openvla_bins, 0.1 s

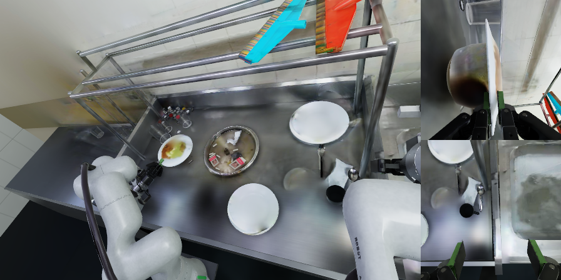R 451 66 495, 48 15 87, 88 -2 -48, 88. L -290 129 1311, 63 -74 22, -39 -54 -74, 13. Camera 959, -39 -61 -69

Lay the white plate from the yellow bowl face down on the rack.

128 128 128 128 128 128 255 126 125 124 131 130 125 1
